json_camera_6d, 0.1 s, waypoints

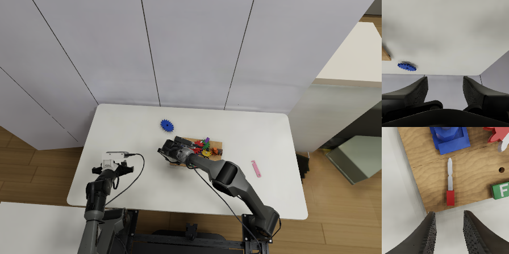R -74 160 1067, 5 33 94, 92 34 -17, 27. L -320 158 944, -4 -23 97, -100 1 -3, 54. Camera 1091, 1 -49 -87
{"right": {"position": [-0.074, 0.160, 1.067], "rotation": [0.378, -0.881, 0.285, 0.924, 0.342, -0.169], "gripper": 0.027}, "left": {"position": [-0.320, 0.158, 0.944], "rotation": [0.005, 0.972, 0.234, -0.999, 0.014, -0.034], "gripper": 0.054}}

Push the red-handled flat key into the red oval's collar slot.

{"right": {"position": [-0.070, 0.173, 1.090], "rotation": [0.377, -0.881, 0.285, 0.925, 0.342, -0.167], "gripper": 0.026}, "left": {"position": [-0.319, 0.158, 0.945], "rotation": [0.002, 0.973, 0.233, -1.000, 0.009, -0.028], "gripper": 0.054}}
